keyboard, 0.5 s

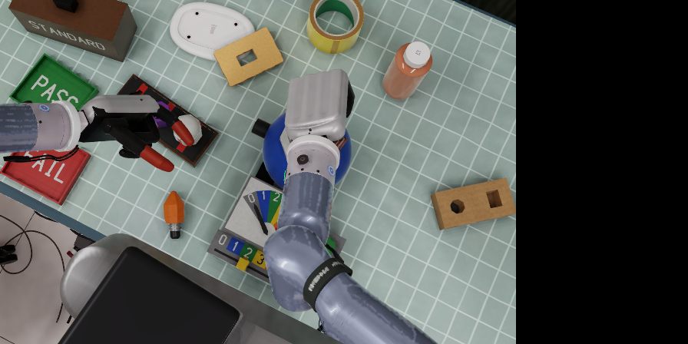R 77 856 264, -2 100 6, -2 -6 100, 25, tips -12 74 144, -28 113 143, -27 76 81, -46 83 80, -63 89 75. L -110 813 215, 92 1 -39, 26 71 65, 63, tips 14 52 146, 28 130 144, 26 80 79, 43 81 74, 61 89 69. Camera 1109, 0 98 22, 100 0 0

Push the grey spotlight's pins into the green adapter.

R> f29 x25 L> z6
